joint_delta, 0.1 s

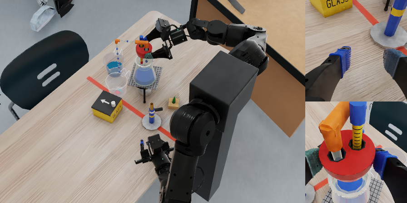R joints 34 56 -41 90 57 33 -11, 378 -123 270, 58 74 -35, 79 -61 2, 62. L joints 14 -37 49 76 -30 12 -37, 194 85 60, 83 -46 -33, -48 -88 0, 41. Camera -186 544 1206, 35 -44 -83, -78 -63 1

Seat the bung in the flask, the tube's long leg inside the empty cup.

R491486500482480506533460 L500500500500500500500501
